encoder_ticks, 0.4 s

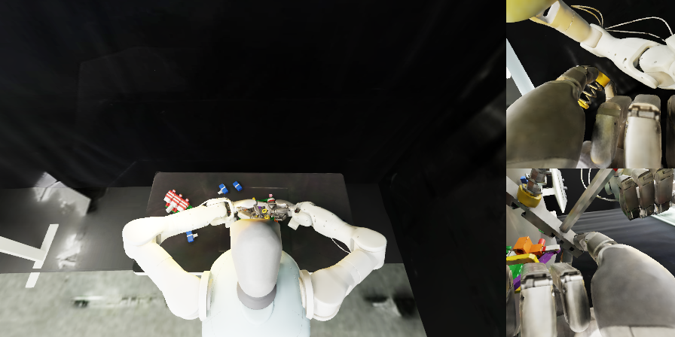R joints 76 -55 -13 94 -14 15 1, 408 -52 187, -26 96 3, -63 -19 76, 8, tips -32 -89 196, -31 -105 199, -18 -76 102, 2 -77 94, 20 -85 82. L joints 95 -50 -20 112 -36 3 19, 316 -57 330, -59 -79 -15, 80 -56 -21, 17, tips -43 87 193, -43 113 194, -20 77 100, 0 79 94, 18 86 83. Camera -91 25 1366, 54 -2 -84, -2 -100 1
2912,1428,1904,3115,1886,2218,2063,8,-32,-89,196,-31,-105,199,-18,-76,102,2,-77,94,20,-85,82,3130,1481,1821,3319,1634,2084,2268,17,-43,87,193,-43,113,194,-20,77,100,0,79,94,18,86,83

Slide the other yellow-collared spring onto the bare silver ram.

2912,1428,1904,3115,1886,2218,2063,0,-32,-88,196,-31,-105,199,-18,-76,102,2,-78,94,20,-85,82,3221,1550,1813,3340,1288,2109,2248,0,-44,87,193,-43,113,194,-21,77,100,0,79,94,18,86,83
